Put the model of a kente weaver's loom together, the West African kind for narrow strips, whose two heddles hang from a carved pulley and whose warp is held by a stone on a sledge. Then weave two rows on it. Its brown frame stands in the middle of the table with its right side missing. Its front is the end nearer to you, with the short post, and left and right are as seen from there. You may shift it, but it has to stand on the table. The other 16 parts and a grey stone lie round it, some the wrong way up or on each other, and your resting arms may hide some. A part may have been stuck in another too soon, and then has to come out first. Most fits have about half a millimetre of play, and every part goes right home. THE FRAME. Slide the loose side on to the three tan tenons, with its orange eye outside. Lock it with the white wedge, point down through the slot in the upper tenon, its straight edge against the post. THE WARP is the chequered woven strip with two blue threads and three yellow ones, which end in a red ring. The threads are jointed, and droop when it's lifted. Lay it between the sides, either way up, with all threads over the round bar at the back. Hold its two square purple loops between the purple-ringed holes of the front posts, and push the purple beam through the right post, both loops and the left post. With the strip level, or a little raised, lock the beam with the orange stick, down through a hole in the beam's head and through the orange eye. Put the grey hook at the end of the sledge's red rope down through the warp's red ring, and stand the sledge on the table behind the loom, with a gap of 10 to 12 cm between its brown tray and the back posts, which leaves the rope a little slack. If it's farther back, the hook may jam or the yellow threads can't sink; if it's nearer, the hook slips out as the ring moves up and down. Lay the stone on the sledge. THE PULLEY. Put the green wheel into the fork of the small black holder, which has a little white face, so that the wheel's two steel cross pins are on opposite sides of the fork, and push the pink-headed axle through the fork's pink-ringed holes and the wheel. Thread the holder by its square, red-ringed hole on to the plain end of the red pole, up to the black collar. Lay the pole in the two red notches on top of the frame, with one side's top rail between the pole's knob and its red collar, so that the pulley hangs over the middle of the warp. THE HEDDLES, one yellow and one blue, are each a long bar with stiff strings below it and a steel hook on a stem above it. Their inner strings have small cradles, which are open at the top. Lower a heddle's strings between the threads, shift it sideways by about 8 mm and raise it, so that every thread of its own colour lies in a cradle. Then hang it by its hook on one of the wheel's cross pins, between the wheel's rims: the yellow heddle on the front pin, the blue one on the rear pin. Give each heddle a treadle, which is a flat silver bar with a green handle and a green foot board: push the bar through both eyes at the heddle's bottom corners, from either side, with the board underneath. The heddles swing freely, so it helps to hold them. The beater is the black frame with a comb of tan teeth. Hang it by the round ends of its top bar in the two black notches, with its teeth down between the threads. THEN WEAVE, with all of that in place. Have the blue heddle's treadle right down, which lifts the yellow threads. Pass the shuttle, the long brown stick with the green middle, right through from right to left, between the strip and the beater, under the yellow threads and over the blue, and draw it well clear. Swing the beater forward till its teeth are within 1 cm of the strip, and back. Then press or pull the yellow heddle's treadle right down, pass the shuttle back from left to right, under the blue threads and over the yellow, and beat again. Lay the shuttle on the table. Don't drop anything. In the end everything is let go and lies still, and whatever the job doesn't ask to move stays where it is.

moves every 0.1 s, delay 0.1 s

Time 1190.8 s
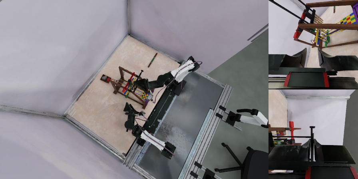C574 R499721323402501479499400500011 L491765296511507599553584488042

R492518504500501501490
R490519504
R490516502
R490514501
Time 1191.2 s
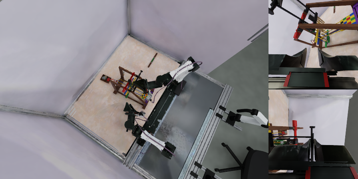C574 R498727325402501480499400499011 L491765296511507599553584488042

R490513499
R490512498
R490513497
R490514497
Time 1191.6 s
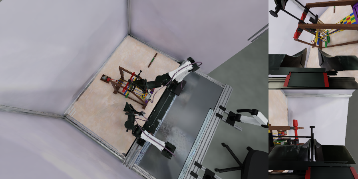C574 R497728326402499480501400501011 L491765296511507599553584488042

R490516498
R490518499
R490517498
R492513498
